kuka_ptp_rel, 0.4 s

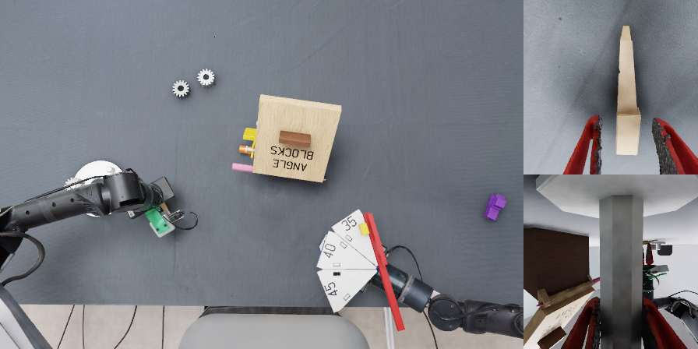R joints -29 108 -43 13 23 105, 209 -168 79, 50 80 -33, -85 53 0, 24. L joints -13 130 -58 29 81 77, 339 262 24, 0 0 -100, -47 88 0, 35. Camera 279 0 995, 11 1 -99, -2 -100 -1

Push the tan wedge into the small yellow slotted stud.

R: PTP_REL {A1 -0.11, A2 0.15, A3 -0.22, A4 -2.34, A5 0.12, A6 1.95}
R: GRIP(0.0)
L: PTP_REL {A1 0.54, A2 0.16, A3 -0.52, A4 0.50, A5 -0.36, A6 0.69}
L: GRIP(0.0)
